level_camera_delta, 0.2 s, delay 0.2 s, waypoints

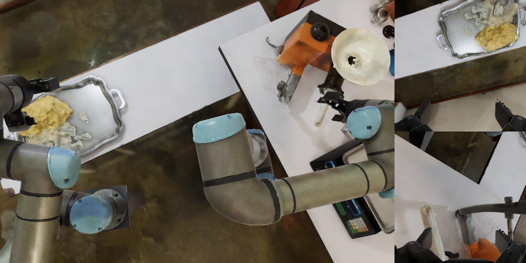R 498 957 247, -29 91 30, -73 -41 55, 88. L -385 797 263, -7 89 45, -99 0 -15, 87. Camera 1407, 6 98 17, 100 -6 0

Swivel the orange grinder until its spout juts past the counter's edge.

R531539446499525522500
